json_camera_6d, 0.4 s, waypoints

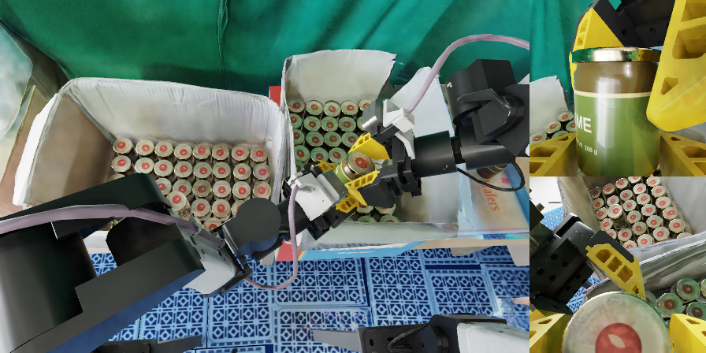R 143 -11 455, -80 17 57, 25 -77 58, 63. L 129 11 484, 83 -50 25, 56 77 -31, 48. Camera 888, 3 -46 -89
{"right": {"position": [0.143, -0.011, 0.455], "rotation": [-0.542, -0.612, -0.575, 0.252, -0.772, 0.584], "gripper": 0.063}, "left": {"position": [0.129, 0.011, 0.484], "rotation": [0.036, -0.392, -0.919, 0.560, 0.770, -0.306], "gripper": 0.048}}

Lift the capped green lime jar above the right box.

{"right": {"position": [0.144, -0.011, 0.453], "rotation": [-0.582, -0.584, -0.566, 0.227, -0.785, 0.576], "gripper": 0.064}, "left": {"position": [0.130, 0.009, 0.481], "rotation": [0.026, -0.387, -0.922, 0.561, 0.769, -0.307], "gripper": 0.003}}
